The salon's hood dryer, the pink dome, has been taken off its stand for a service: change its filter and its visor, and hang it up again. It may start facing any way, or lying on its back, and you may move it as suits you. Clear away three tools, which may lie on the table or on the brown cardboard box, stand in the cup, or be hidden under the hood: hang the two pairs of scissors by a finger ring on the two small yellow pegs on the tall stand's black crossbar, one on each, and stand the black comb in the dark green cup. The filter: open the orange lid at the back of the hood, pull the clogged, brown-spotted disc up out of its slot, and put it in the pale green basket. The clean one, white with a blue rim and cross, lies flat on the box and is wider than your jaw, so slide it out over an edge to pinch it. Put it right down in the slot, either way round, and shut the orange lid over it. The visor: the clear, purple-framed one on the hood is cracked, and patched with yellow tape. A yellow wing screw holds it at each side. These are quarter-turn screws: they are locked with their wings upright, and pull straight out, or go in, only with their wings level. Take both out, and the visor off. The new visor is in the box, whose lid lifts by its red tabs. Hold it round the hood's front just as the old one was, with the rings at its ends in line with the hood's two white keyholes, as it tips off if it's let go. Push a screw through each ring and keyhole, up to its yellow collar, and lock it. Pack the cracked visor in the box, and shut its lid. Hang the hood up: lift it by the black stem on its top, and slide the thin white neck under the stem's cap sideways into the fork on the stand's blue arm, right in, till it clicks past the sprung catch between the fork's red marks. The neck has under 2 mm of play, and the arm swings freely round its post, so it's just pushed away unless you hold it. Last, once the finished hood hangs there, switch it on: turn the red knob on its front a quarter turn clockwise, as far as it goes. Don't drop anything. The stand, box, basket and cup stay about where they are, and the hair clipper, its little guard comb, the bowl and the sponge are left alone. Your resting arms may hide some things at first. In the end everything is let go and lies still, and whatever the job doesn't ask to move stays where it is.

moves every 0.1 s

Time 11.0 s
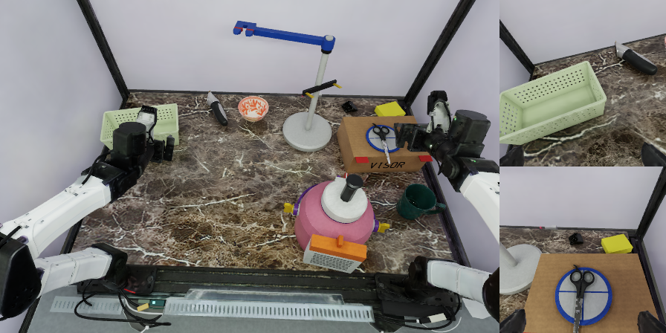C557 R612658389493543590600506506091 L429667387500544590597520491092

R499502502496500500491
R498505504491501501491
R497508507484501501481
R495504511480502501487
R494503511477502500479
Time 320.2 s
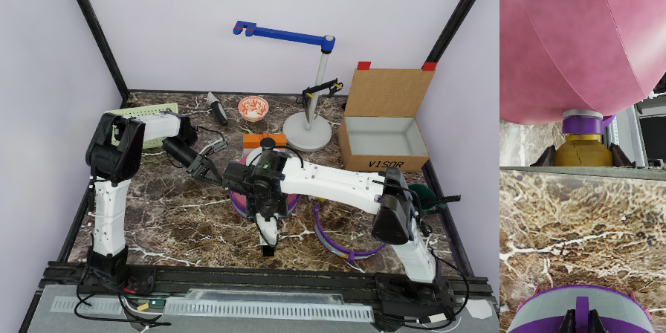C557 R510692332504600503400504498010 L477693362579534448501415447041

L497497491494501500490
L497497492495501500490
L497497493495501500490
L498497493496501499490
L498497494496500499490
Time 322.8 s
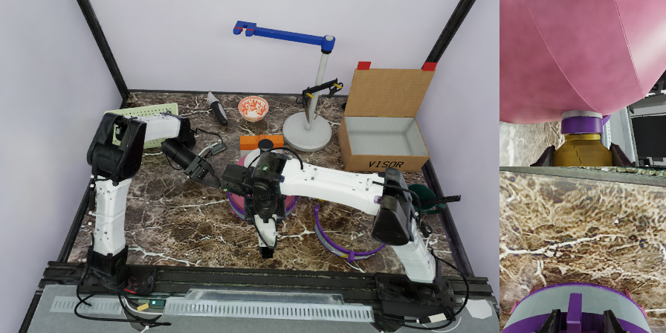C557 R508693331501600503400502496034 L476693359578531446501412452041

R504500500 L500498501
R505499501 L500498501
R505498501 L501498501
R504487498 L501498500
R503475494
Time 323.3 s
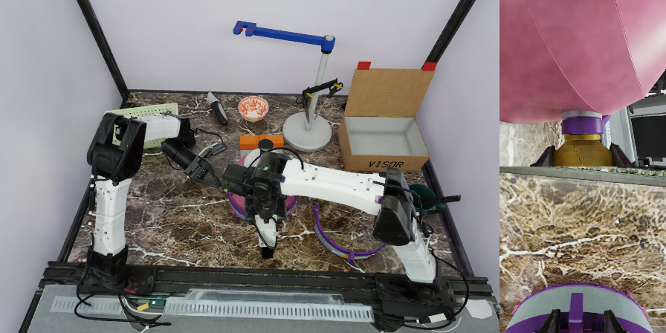C557 R508692331502600503400502497034 L476693359578530446501412452041

R503465492
R503459490
R510468487500505499500
R517480486499510498500
R528490485497517498500
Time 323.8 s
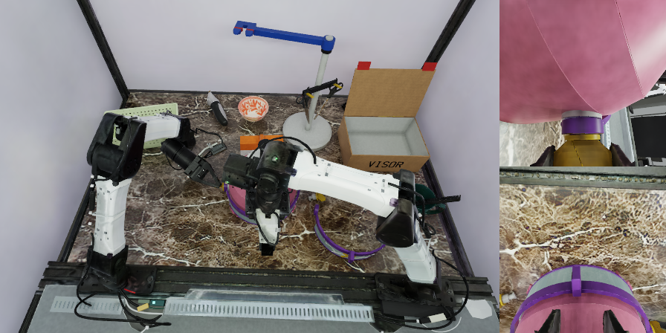C557 R509680328498600504400498503034 L476693359578530446501412452041

R535492486497522498500
R539496485497525498500
R536499486497527499500
R536506487497528499500
R536510488497528498500
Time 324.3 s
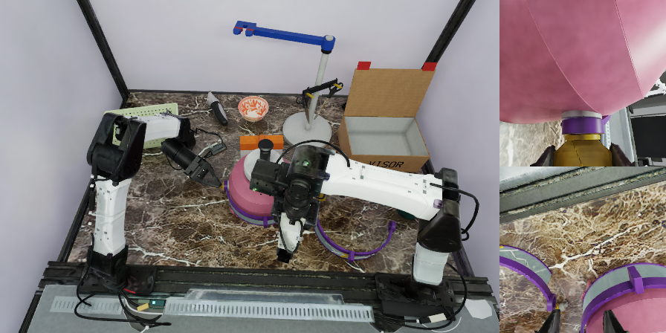C557 R525677323503600502404502528034 L476693359578530446501412452041

R523509492498521499500
R522509492498521500500
R524510492498522500500
R522511493498518499500
R525509493498520500500
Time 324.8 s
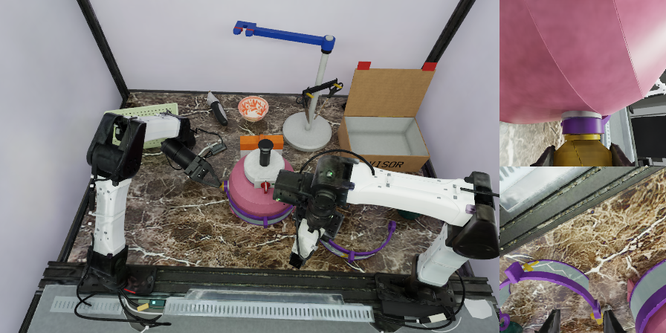C557 R539680318506600500415505553034 L476693359578530446501412452041

R526510493499522501500
R522512494498518500500
R525511493499520500500
R525511493499522501500
R521512494499518500500
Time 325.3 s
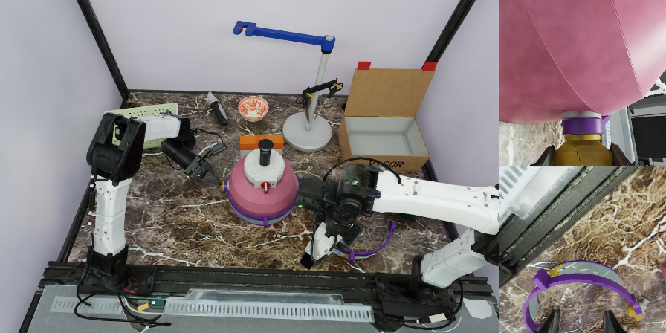C557 R549683315505600499428504569034 L476693359578531446501412452041

R524511493499520500500
R520511494500520501500
R521514494499518500500
R519512495499517500500
R513510497499515501500
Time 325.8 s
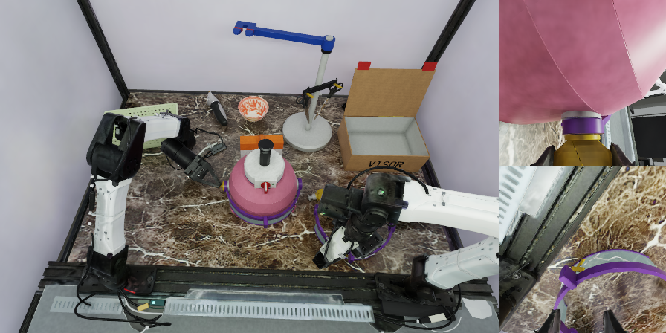C557 R561686312504600499446503584034 L476693359578531446501412452041

R511511497499514501500
R509510497499512501500
R505508498499509501500
R503507498499508500500
R503508498499507500500
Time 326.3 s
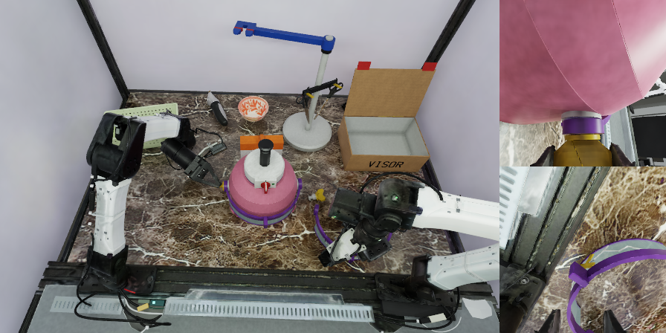C557 R565688310501600500456501590034 L476693359578531446501412452041

R504509498498507500500
R505508498499507500500
R504507499499507500500
R501506499499516500500
R499506500498526499500
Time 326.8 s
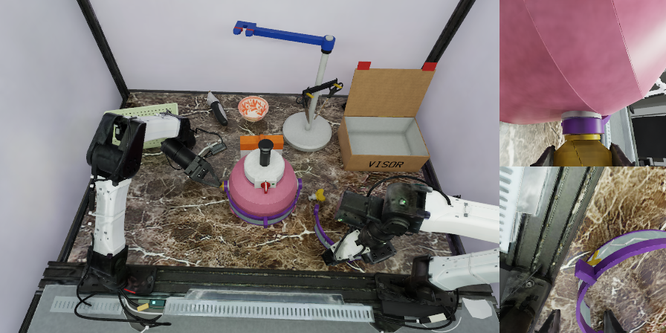C557 R568689310500600500466500594034 L476693359578531446501412452041

R497505500498543499500
R496505501498557499500
R496505500498567499500
R496505500498574499500
R497505500498577499500
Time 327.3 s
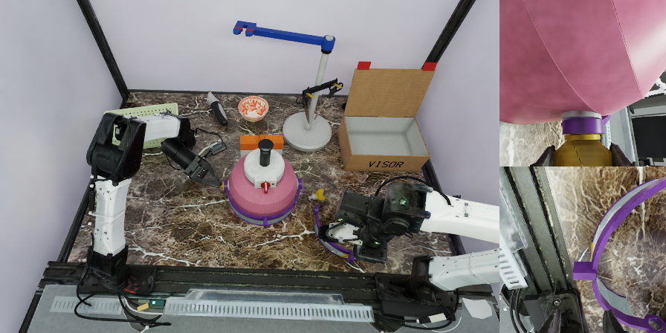C557 R568689310500600500532500595034 L476693359578531446501412452041

R497505501498579499500
R497505501498579499500
R497505501499580498500
R497505501499577498500
R497505501499575498500
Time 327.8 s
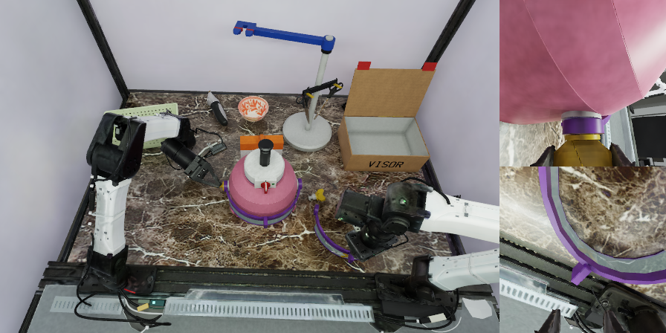C557 R568689309499600501594501534034 L476693359578531446501412452041

R497505501499565498500
R497505501499557498500
R497505501499539498500
R497505502499524498500
R498505502499513498500
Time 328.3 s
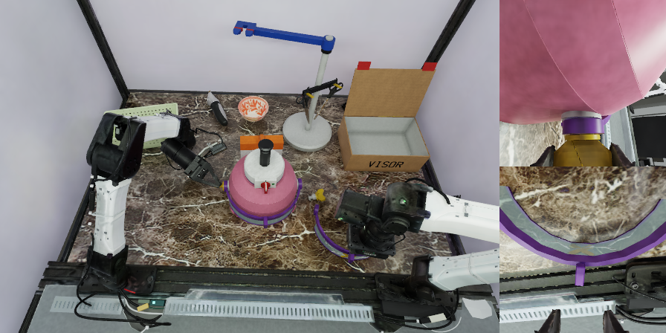C557 R568689309499600501598501482034 L476693359578531446501412452041

R498505502499507497500
R498505502499504497500
R498505502499502497500
R498504502
R499502501
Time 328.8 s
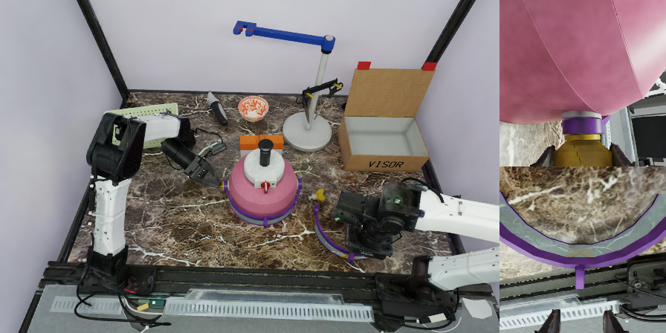C557 R568690309501600500597499476034 L476693359578531446501412452041

hold
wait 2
R499506501
R499512501
R499519501
R501524501
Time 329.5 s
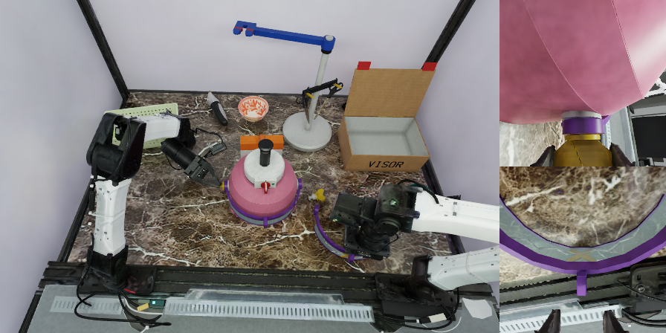C557 R567693310501600499597499475034 L476693359578531446501412452041

R500523501
R499520502
R498516502
R498511501
R499510501
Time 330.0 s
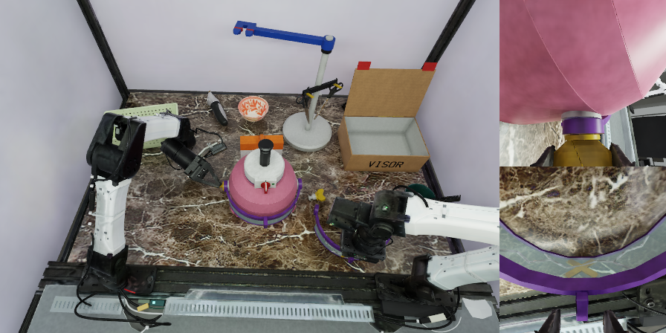C557 R567699310501600500597499475034 L476693359578531446501412452041

R500510500500498501500
R502512500
R502513500
R501511500
R501508499
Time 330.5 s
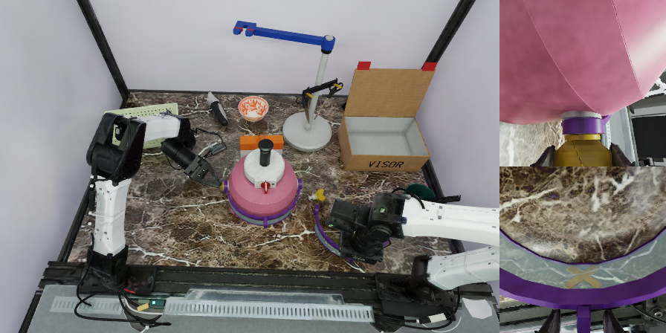C557 R567702311500600500597500474034 L476693359578531446501412452041

R501506499
R502504499
R502504498
R503503498
R503503498
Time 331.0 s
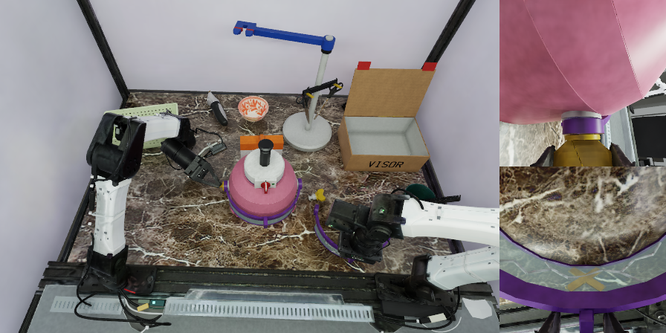C557 R567703311499600500597501474034 L476693359578531446501412452041

R503503498500498499466
R502502499500498500466
R501501499500499500482
R501501500500500500492
R501501499500500500492
R501501499500500500492
R501501499
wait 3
R501488500
R501476500
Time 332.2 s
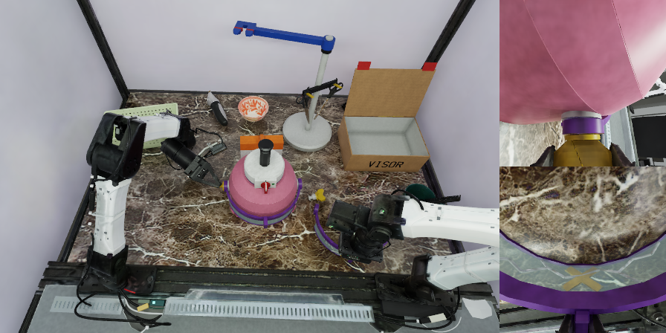C557 R567703310500600500597500476010 L476693359578531446501412452041

R503461506500497499492
R503447513499494500492
R509442531501492498492
R518445545501491495492
R526457546501491492492
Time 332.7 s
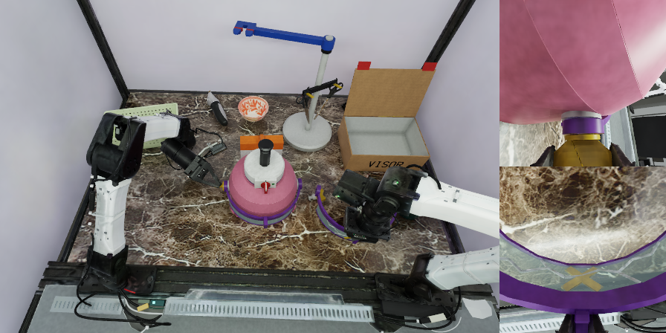C557 R569688320499600500598501478010 L476693359578531446501412452041

R527467544501491490492
R526474539502491490492
R520478528502492492492
R519478531503494494492
R520478534503496494492
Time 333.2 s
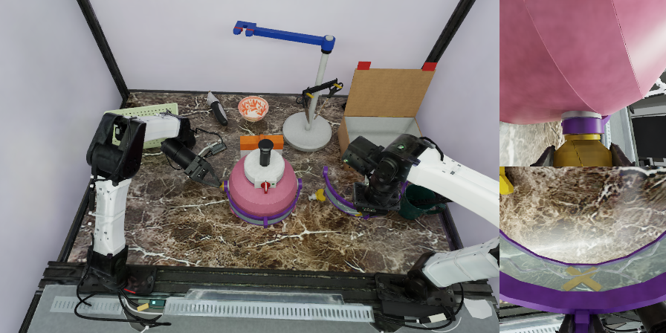C557 R576682333506600499598494484010 L476693359578531446501412452041

R522477542503498495492
R518480536504499495492
R518481534503498496492
R519481534503498496492
R522479541503499497492
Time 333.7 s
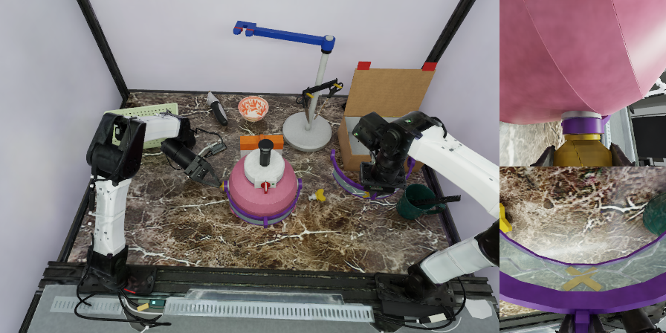C557 R583678347509600500598492482010 L476693359578531446501412452041

R519481535503500497492
R519482534503499498492
R520482534503498498492
R523481540503499499492
R520483534504499499492
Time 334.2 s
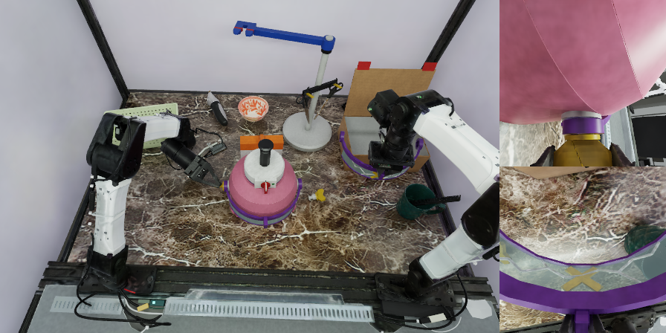C557 R591675360509600501598492480010 L476693359578531446501412452041

R519484534504498500492
R519485534504497500492
R522484542504497501492
R519486535504498501492
R519488533503496501492
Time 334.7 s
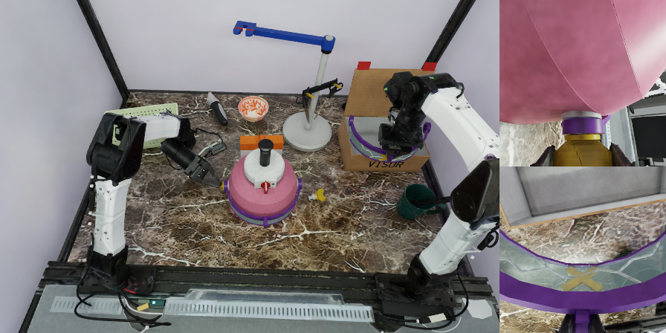C557 R599673373508600503598493481010 L476693359578531446501412452041

R517489533503495502492
R519489540504494503492
R517490534503495502492
R518496532501493503492
R515499530500491503492
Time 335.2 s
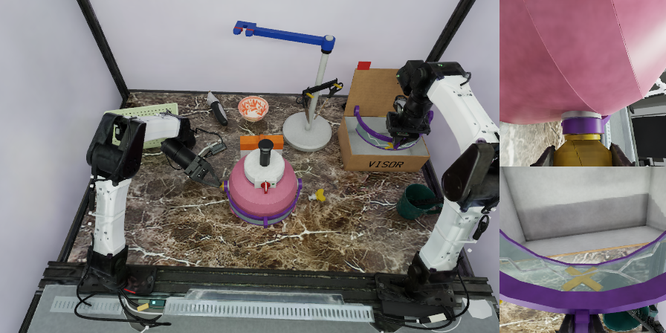C557 R606674384507600504599494485010 L476693359578531446501412452041

R516500531500490504492
R512499523500493503492
R508502514498493503492
R503503508498494504492
R501504507497494504492
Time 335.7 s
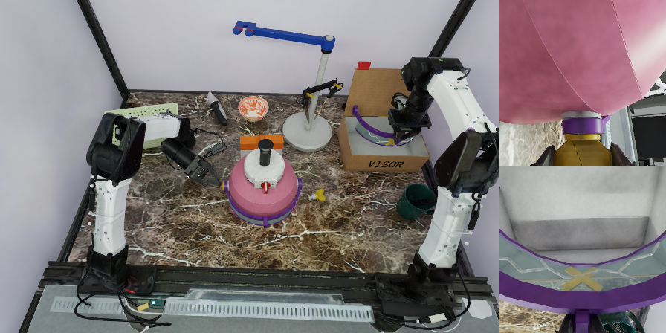C557 R611679392502600500600498495010 L476693359578531446501412452041

R501505506499496503492
R501503505
R500500504
R500501504503500501492
R500501505504501501492
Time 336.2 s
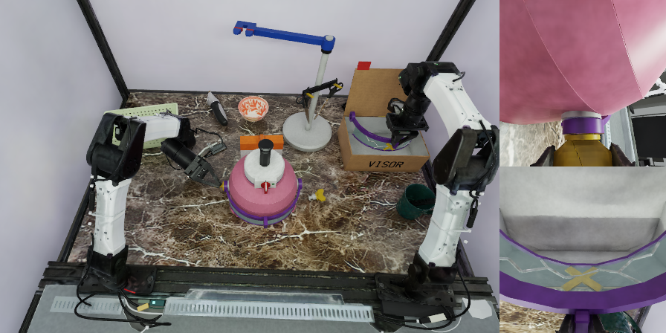C557 R611684392501600495600499499010 L476693359578531446501412452041

R500501506504501501492
R500499506505501501492
R500494507505501501492
R500491507506501501492
R500488506506501501492
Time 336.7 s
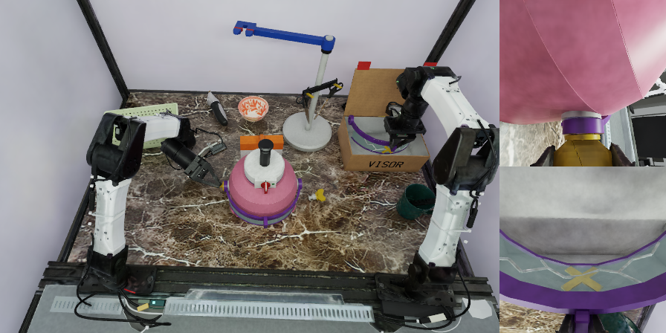C557 R611687392501600495600499499010 L476693359578531446501412452041

R500488506506501501492
R500488505505501501492
R500487504505501501492
R500487503504501501492
R500488503504501501492
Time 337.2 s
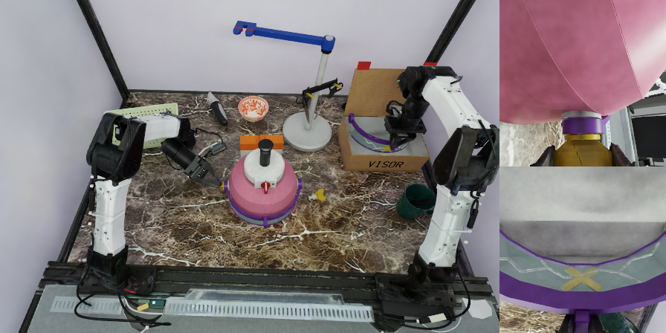C557 R611686393500600496600500498010 L476693359578531446501412452041

R500490503503500500492
R500494503
R500497502
hold
hold
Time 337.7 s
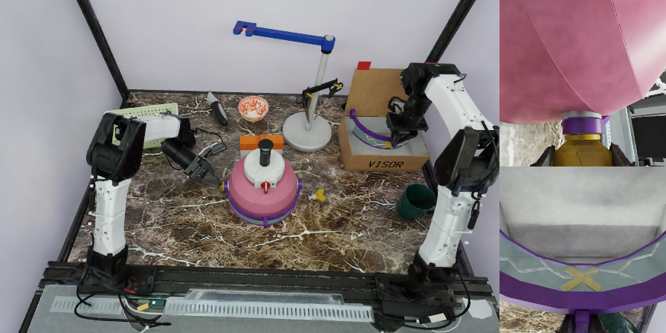C557 R611684394500600500600500498010 L476693359578531446501412452041

hold
hold
hold
R500502499
R500502499
R500502499
R500502499
R499502499
R499502500
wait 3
R500510501499501501492
R501517503
R501525503
R500532503497501500492
R500536503
R501535504
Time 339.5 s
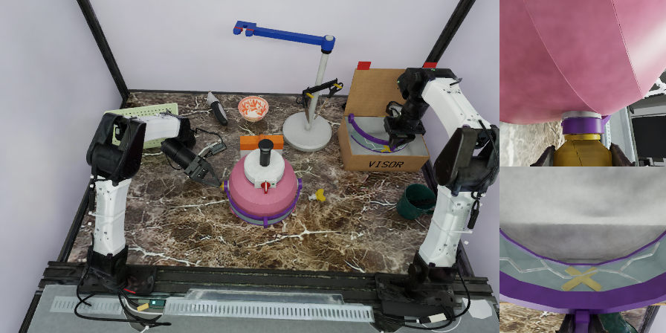C557 R611688393500600498600500498010 L476693359578531446501412452041

R501531503
R501529503
R501526504
R501526503
R501526502
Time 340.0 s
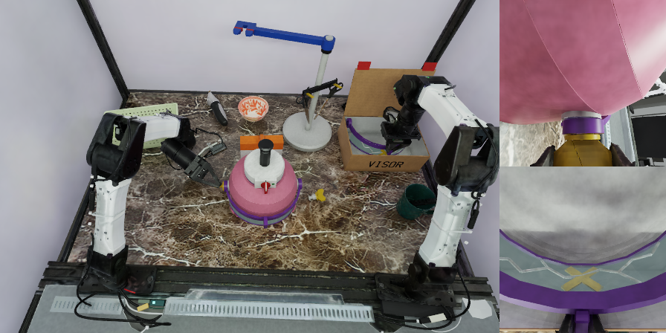C557 R611694394500600498600500498010 L476693359578531446501412452041

R501525501
R501524501
R501524500
R501524500
R501522499
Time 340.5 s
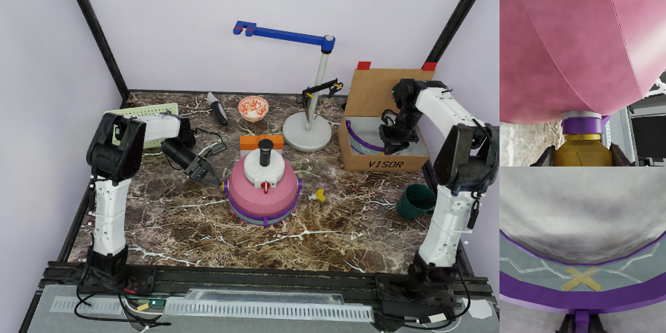C557 R611698394500600498600500498010 L476693359578531446501412452041

R501519499
R501517499
R501516498
R501515498
R501515497
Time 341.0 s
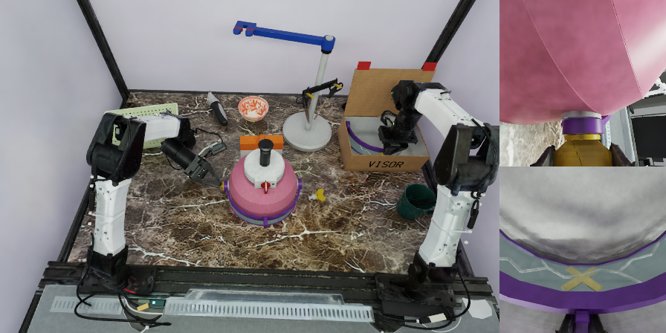C557 R611699394500600499600500498010 L476693359578531446501412452041

R501513498
R501509499
R501503500
R501502499
R501502498
R501502498
R501502498
R501500498500501500524
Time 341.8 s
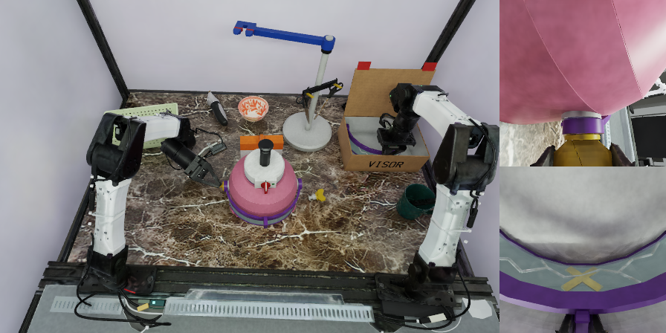C557 R611702394500600497600500498010 L476693359578531446501412452041

R500498498500501500524
R500485499500500500521
R499470500
R498456501501499500500
R498446501503499500500
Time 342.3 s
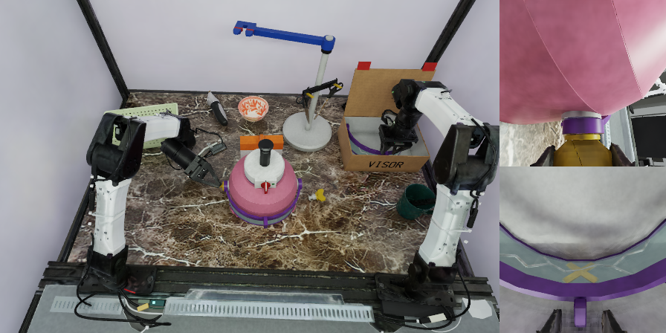C557 R612699395500600499600500497032 L476693359578531446501412452041

R493443504509498498508
R488442506514498497508
R481438513521497497512
R475429523528496496507
R471425532532496497511
